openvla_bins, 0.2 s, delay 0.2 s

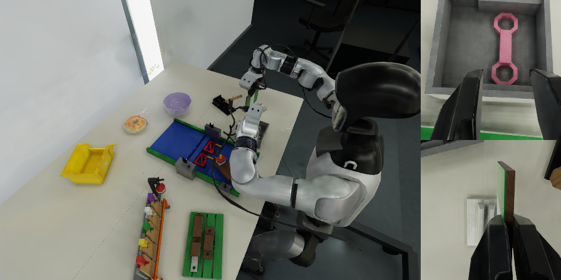R 172 -194 895, -8 68 73, -77 -51 38, 5. L 165 -41 823, 33 -7 94, 90 32 -29, 29. Camera 701, 0 -64 -77

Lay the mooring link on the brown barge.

129 127 129 126 131 127 0 130 128 130 127 129 130 93
